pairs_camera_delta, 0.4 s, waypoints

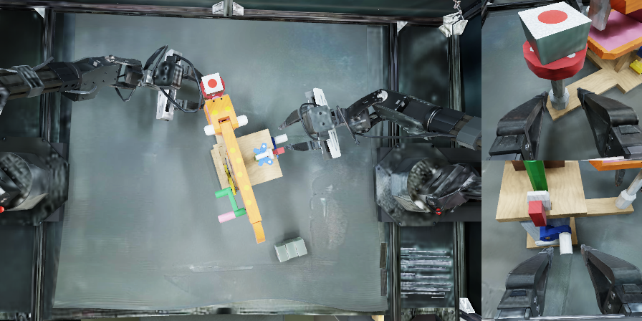R 102 -54 769, -79 25 56, -26 -96 6, 36. L -77 -151 793, 87 15 47, -14 99 -6, 40. Camera 846, 6 -5 -100

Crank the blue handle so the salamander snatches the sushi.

R: position x=-4 y=+3 z=+0 rotation rx=+0.1 ry=-0.1 rz=-0.5 grip=-36 | L: position x=+6 y=-5 z=-3 rotation rx=+1.1 ry=+0.5 rz=-0.1 grip=-40
